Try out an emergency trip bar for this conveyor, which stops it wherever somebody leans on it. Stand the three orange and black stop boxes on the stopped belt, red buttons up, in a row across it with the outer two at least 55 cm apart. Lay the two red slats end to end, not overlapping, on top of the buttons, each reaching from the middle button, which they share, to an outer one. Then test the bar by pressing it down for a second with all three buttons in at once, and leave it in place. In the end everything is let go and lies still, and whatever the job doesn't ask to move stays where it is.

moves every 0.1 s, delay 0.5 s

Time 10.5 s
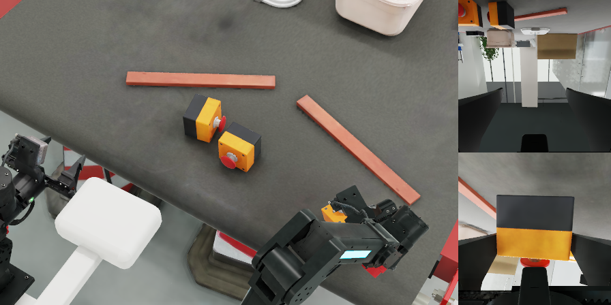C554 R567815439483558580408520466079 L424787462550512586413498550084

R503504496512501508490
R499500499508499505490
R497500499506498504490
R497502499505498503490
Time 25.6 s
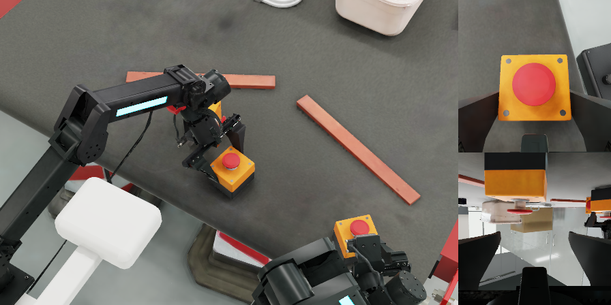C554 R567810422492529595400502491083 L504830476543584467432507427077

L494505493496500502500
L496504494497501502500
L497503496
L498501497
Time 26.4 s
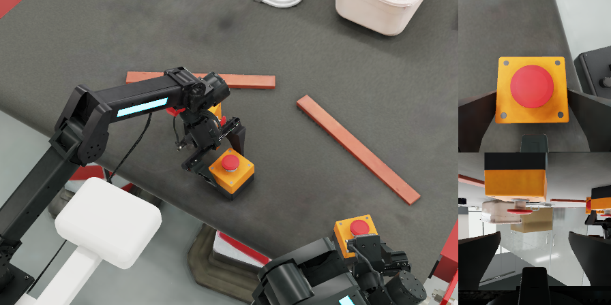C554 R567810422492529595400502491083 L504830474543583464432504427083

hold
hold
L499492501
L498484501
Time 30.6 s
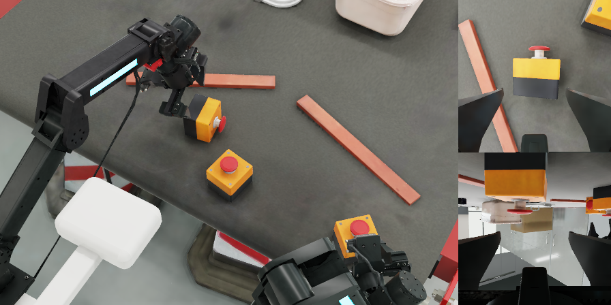C554 R567810422492529595400502491083 L484812513531594513466524409083

L501506500
L503512500
L504515500
L505516501
L504516502
L504516503
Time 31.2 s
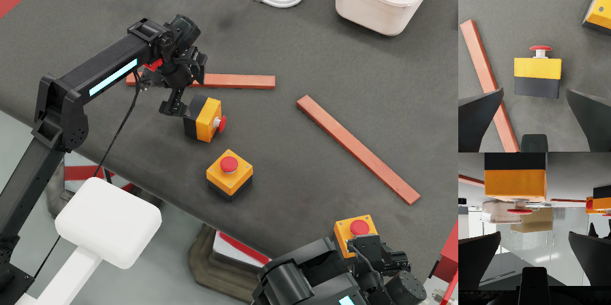C554 R567810422492529595400502491083 L484812513530594514466524409083

L504515503
L504514502
L505512502
L504512502
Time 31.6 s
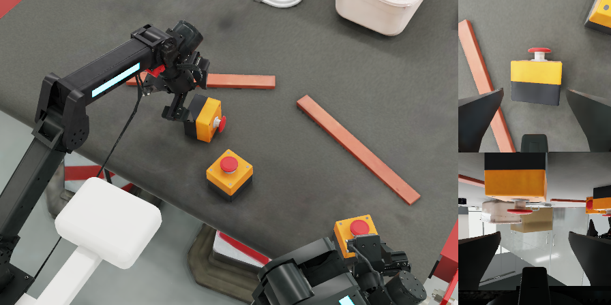C554 R567810422492529595400502491083 L486817513531594514466525409083

L503514501
L503514501
L502511500499500500475
L500507500499500500475
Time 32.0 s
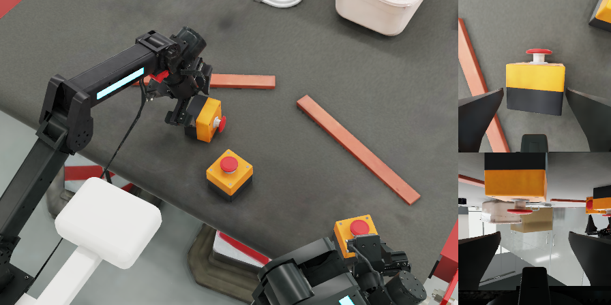C554 R567810422492529595400502491083 L487821514531594514466525409083

L500505500500500500478
L500504500500500500478
L500504500500500500478
L499500500
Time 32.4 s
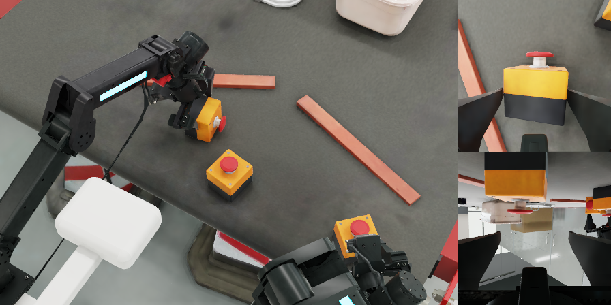C554 R567810422492529595400502491083 L488825514531594514466525409081

L497494499
L490487496
L483481493
L488482497
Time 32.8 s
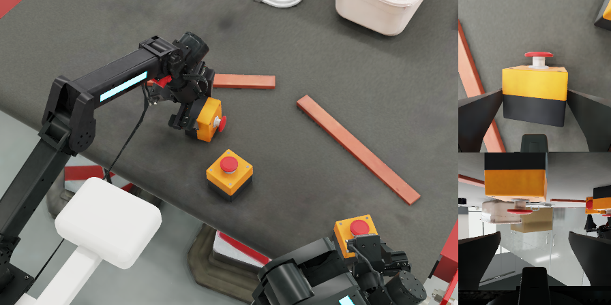C554 R567810422492529595400502491083 L488825514531594514466525409081

L497487502
L501494501
L502495500
L502493501
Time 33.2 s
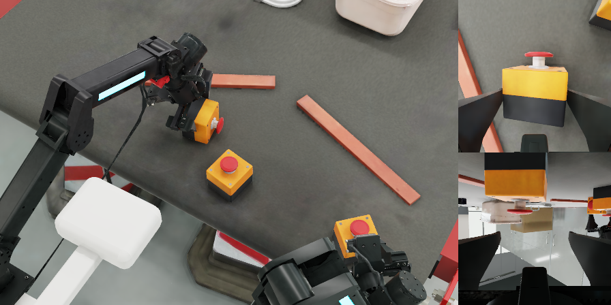C554 R567810422492529595400502491083 L485823511529595512466522409081

L502492501
L502493501
L502494501
L502497500
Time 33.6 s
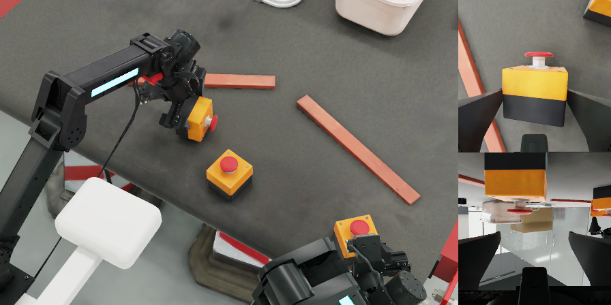C554 R567810422492529595400502491083 L483822512529595513467523409081

hold
hold
hold
hold
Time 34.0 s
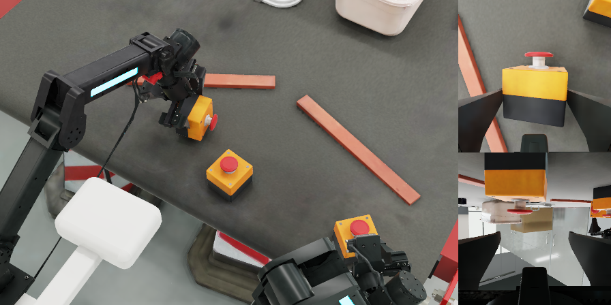C554 R567810422492529595400502491083 L483820512530594514466524409081

hold
L486498500500504500490
L472496499500509501490
L463493498500511501490
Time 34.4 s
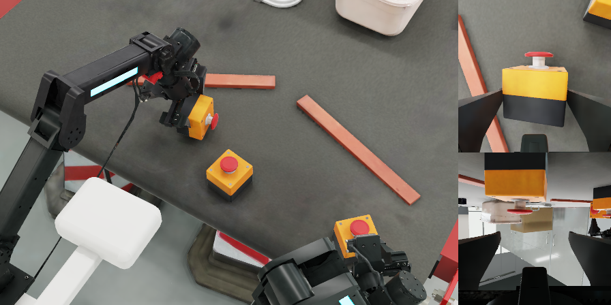C554 R567810422492529595400502491083 L484820512530594514466524409081

L461493497501512501490
L477496496501508500490
L484498494501508500490
L482498492500509499490
L479501492500508500490
L479504495501506500490
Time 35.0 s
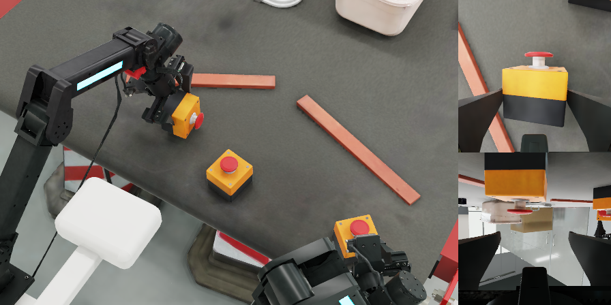C554 R567810422492529595400502491083 L471817511531594510456524414081

L486510496500505500490
L491513496500504499490
L494514497
L496513498500502500490
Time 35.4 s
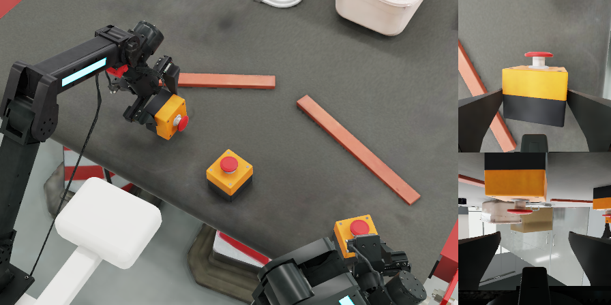C554 R567810422492529595400502491083 L464815509533594508448525418081

L498511500
L499511500
L498511499
L499511498
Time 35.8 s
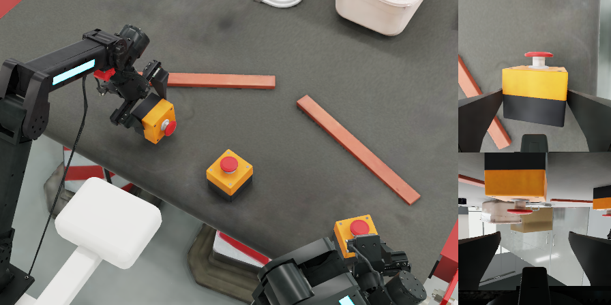C554 R567810422492529595400502491083 L460819507533594507444525421081

L499512499
L499513499
L499514498
L499510498499500500514
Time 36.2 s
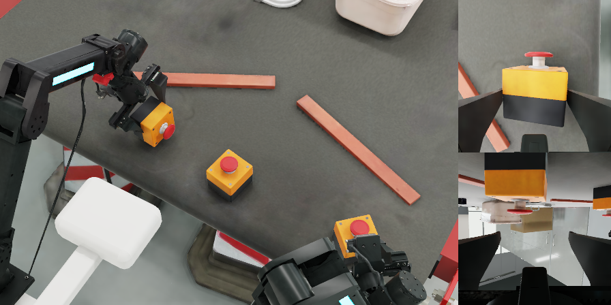C554 R567810422492529595400502491083 L460821507534594507443526422081

L499507499
L499505499
L498506498
L498506498
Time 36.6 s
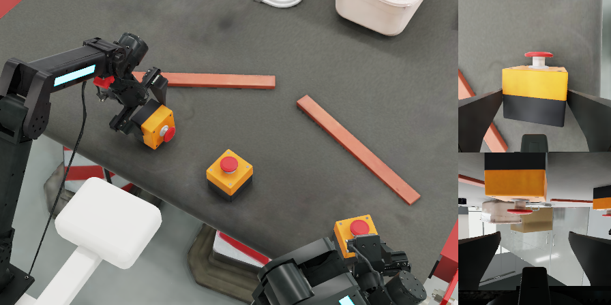C554 R567810422492529595400502491083 L460824507534594507443526422081

L498505499
L498504499
L498504499
L498503499
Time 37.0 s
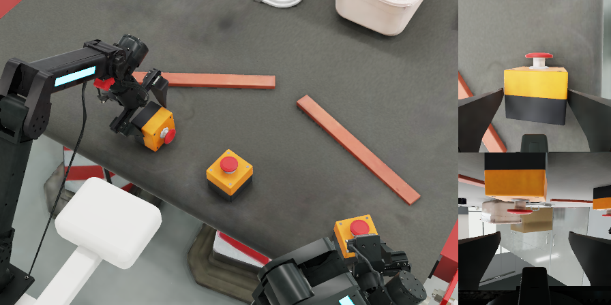C554 R567810422492529595400502491083 L460825507534594507443527422083

L499503499
L499502499
hold
hold
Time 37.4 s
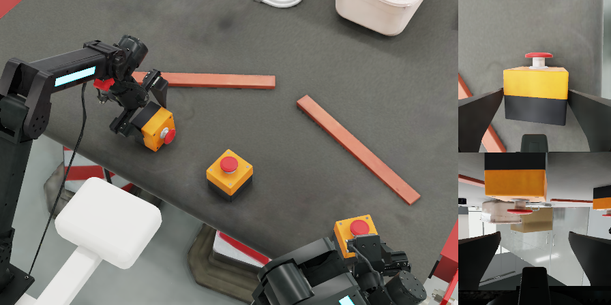C554 R567810422492529595400502491083 L460825507534594507443527422083

hold
L499491499
L498483499
L497472499
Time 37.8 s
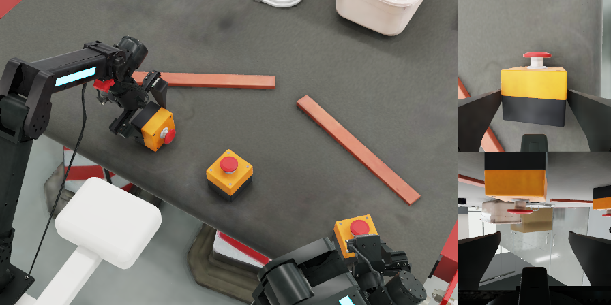C554 R567810422492529595400502491083 L460826507534594507443526422083

L497464500
L497469499503499504500
L498478498505499508500
L500487497509498513500
L501490497511497516500
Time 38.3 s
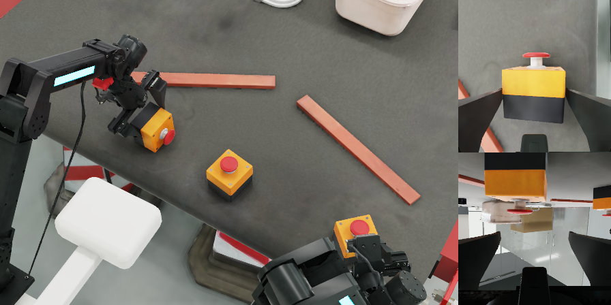C554 R567810422492529595400502491083 L459822506533594506443525422083

L502493497512496518500
L501497497512496518500
L500498497512495518500
L500498497513495518500
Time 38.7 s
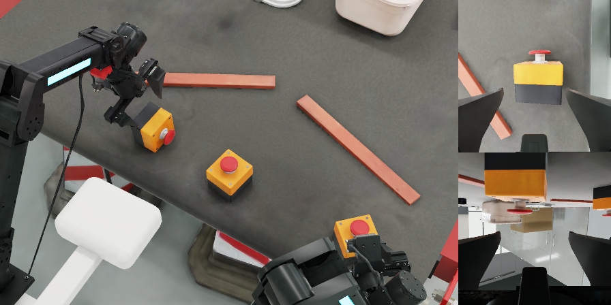C554 R567810422492529595400502491083 L458814506525596512441525423083

L500500497513495519500
L501501497512496519500
L501500497512496519500
L501498498513495519500
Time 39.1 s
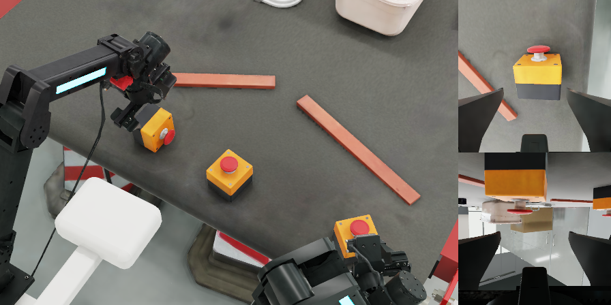C554 R567810422492529595400502491083 L460812504504596527437523426083

L501498498513495517500
L500499498511496515500
L500498499509497512500
L500498500509497511500
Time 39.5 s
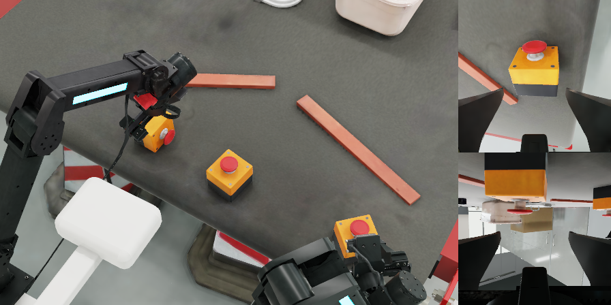C554 R567810422492529595400502491083 L461814502481589541434519427083

L502499499508497511500
L501499499507498509500
L499497499504499505500
L498495501503499502500
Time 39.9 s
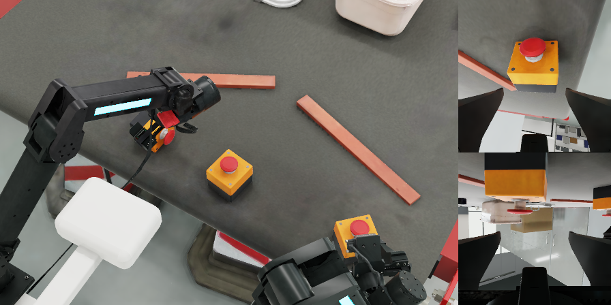C554 R567810422492529595400502491083 L462815501463578551433517427083

L499495502
L499496501
L499496501
L499497501
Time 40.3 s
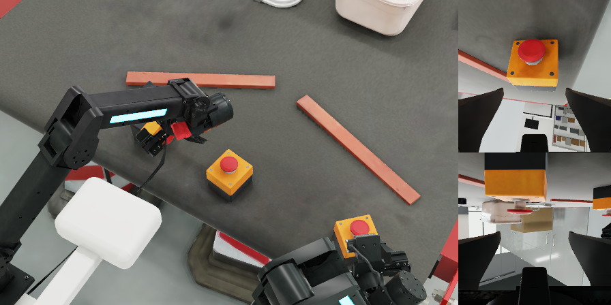C554 R567810422492529595400502491083 L463816500455570555433515427083

hold
hold
hold
hold
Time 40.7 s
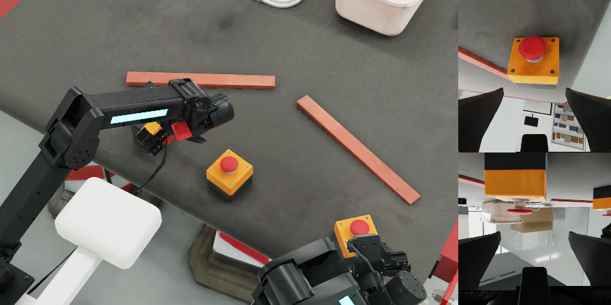C554 R567810422492529595400502491083 L463815501455569556434516427083

L511502495
L521505490
L512512493499500501500
L497516502
L490515510
L490514511
